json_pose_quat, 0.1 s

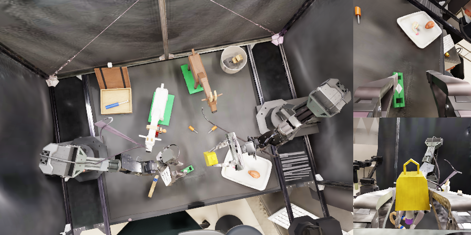R -111 -86 282, -10 98 17, 99 8 7, 50. L -134 33 120, -19 -79 -58, -86 -15 49, 43. Camera -89 61 1346, 15 -4 -99, -19 -98 1
{"right": {"position": [-0.111, -0.086, 0.282], "rotation": [0.547, -0.415, -0.493, -0.535], "gripper": 0.050}, "left": {"position": [-0.134, 0.033, 0.120], "rotation": [0.433, 0.743, -0.487, 0.154], "gripper": 0.043}}

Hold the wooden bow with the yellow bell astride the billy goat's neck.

{"right": {"rotation": [0.547, -0.414, -0.493, -0.535], "gripper": 0.039}, "left": {"position": [-0.144, 0.046, 0.109], "rotation": [0.387, 0.785, -0.476, 0.087], "gripper": 0.044}}
